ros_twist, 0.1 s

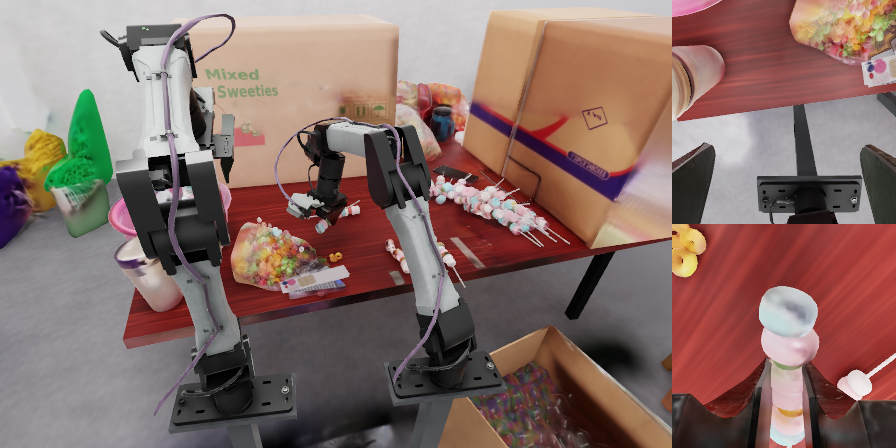R 437 -25 73, -3 18 -98, 71 69 10, 16. L 272 232 309, 47 0 -89, -2 -100 -1, 87. Camera -377 59 637, 81 -10 -58, -12 -99 0

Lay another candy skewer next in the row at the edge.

right_twist: {linear: {x: -0.003, y: -0.004, z: -0.003}, angular: {x: 0.00, y: 0.00, z: 0.00}}
right_gripper: {position: 0.013}
left_twist: {linear: {x: 0.000, y: 0.000, z: 0.000}, angular: {x: 0.00, y: 0.00, z: 0.00}}
left_gripper: {position: 0.087}
